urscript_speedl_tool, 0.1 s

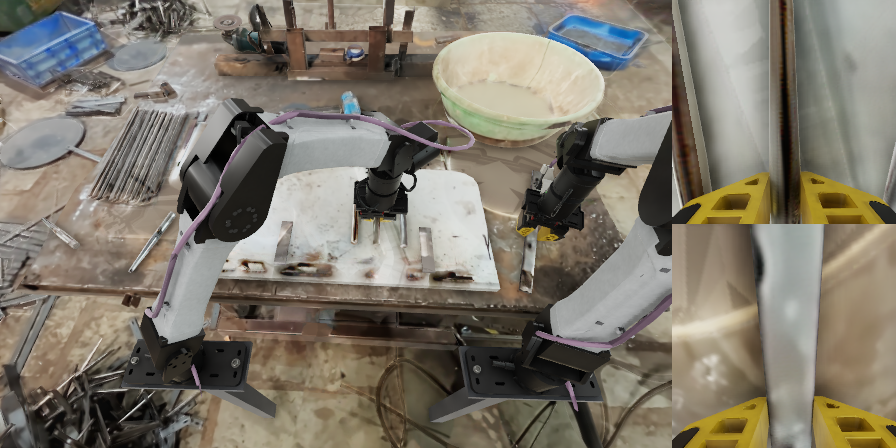R 393 593 383, 0 100 0, 92 0 -39, 22. L 68 574 418, -1 98 17, 100 2 -7, 13. Camera 607, -3 82 57, 100 3 0

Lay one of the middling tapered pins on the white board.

speedl(in_tool([0.000, 0.000, 0.000, 0.00, 0.00, 0.00]), a=5) # right
rq_move(255) # right
speedl(in_tool([0.000, 0.000, 0.000, 0.00, 0.00, 0.00]), a=5) # left
rq_move(255) # left
